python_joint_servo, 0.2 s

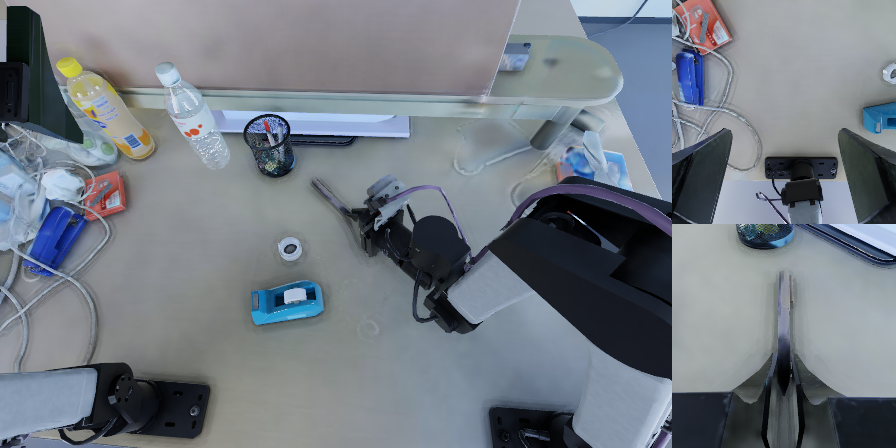R joints 42 122 32 82 -3 0, 334 3 21, 70 70 -14, 71 -71 0, 11. L joints 11 86 110 -87 5 9, 276 355 295, 45 0 -90, 1 -100 1, 87. Camera 54 2 543, 45 5 -89, 7 -100 -3
right.servo_j([0.734, 2.138, 0.566, 1.436, -0.048, -0.004])
right.gripper.move(0.011)
left.servo_j([0.189, 1.508, 1.911, -1.522, 0.081, 0.159])
left.gripper.move(0.087)

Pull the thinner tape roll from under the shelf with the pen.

right.servo_j([0.729, 1.921, 0.562, 1.209, -0.051, -0.020])
right.gripper.move(0.000)
